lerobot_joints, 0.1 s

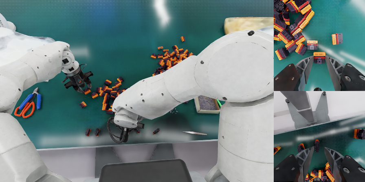R joints -137 93 136 -118 42 5 32, 252 48 46, 0 7 -100, 23 97 7, 31. L joints 159 58 -123 -64 -22 -45 -57, 479 277 36, -14 -9 -99, -52 85 0, 32. Camera 85 10 713, 48 -3 -88, -6 -100 0
{"right_j1.pos": -136.7, "right_j2.pos": 93.0, "right_j3.pos": 136.1, "right_j4.pos": -118.0, "right_j5.pos": 41.5, "right_j6.pos": 5.1, "right_j7.pos": 32.0, "right_grip.pos": 39, "left_j1.pos": 159.1, "left_j2.pos": 57.7, "left_j3.pos": -123.3, "left_j4.pos": -63.9, "left_j5.pos": -22.3, "left_j6.pos": -44.8, "left_j7.pos": -56.8, "left_grip.pos": 40}

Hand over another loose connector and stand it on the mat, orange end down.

{"right_j1.pos": -136.0, "right_j2.pos": 86.6, "right_j3.pos": 133.7, "right_j4.pos": -122.9, "right_j5.pos": 35.8, "right_j6.pos": 3.4, "right_j7.pos": 23.6, "right_grip.pos": 38, "left_j1.pos": 156.8, "left_j2.pos": 55.3, "left_j3.pos": -124.3, "left_j4.pos": -67.5, "left_j5.pos": -13.7, "left_j6.pos": -49.2, "left_j7.pos": -51.5, "left_grip.pos": 28}
